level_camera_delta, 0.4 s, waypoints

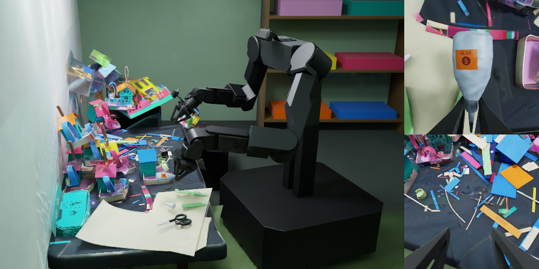R -130 681 2066, -67 65 -36, -41 9 91, 53. L -91 725 1530, -40 91 10, -26 -22 94, 16. Camera 810, 0 34 94, 100 0 0

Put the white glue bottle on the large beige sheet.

R501498515509499504501 L500543458482496493484
